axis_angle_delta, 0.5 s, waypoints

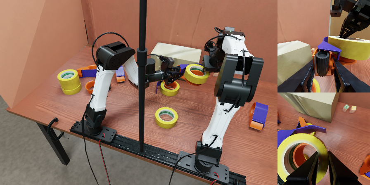R 399 -189 228, 38 23 -90, 35 -93 -9, 22. L 403 -55 187, 57 -82 2, -82 -57 0, 40. Camera -396 -123 733, 70 26 -67, 35 -94 0

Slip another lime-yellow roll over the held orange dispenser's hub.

right rotation: 0.16 -0.04 -0.99 0.7; gripper: 3.6
left position: 0.0 0.0 0.0; rotation: 0.82 -0.09 -0.57 0.7; gripper: 0.0
